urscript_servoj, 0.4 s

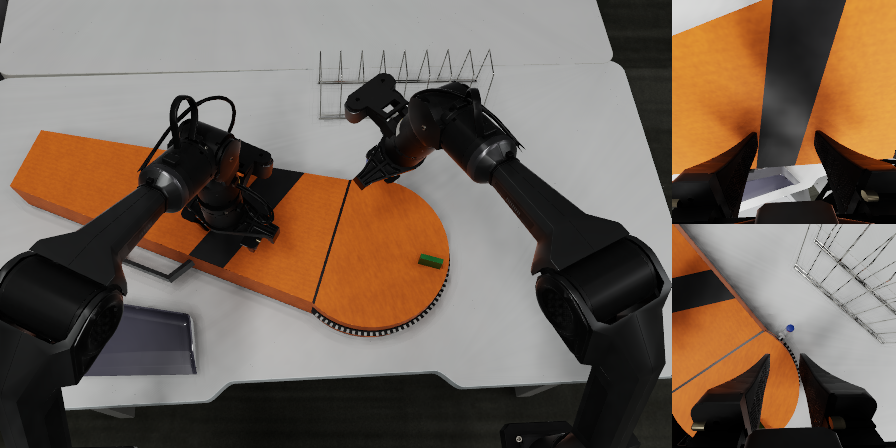R joints 26 116 -94 2 55 -17, 429 -112 136, 24 16 -96, 61 -79 2, 35. L joints -24 121 -87 -1 65 1, 348 128 80, -3 1 -100, -47 -88 0, 72. Camera -1 6 908, 39 -4 -92, -5 -100 2
servoj([0.4570, 2.0302, -1.6438, 0.0349, 0.9679, -0.2997]) # right
rq_move(165) # right
servoj([-0.4161, 2.1103, -1.5224, -0.0242, 1.1303, 0.0110]) # left
rq_move(70) # left

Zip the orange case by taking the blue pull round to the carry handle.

servoj([0.4408, 2.0679, -1.7334, 0.0726, 0.9791, -0.3152]) # right
rq_move(162) # right
servoj([-0.4195, 2.1632, -1.4971, -0.0090, 1.1377, 0.0135]) # left
rq_move(71) # left
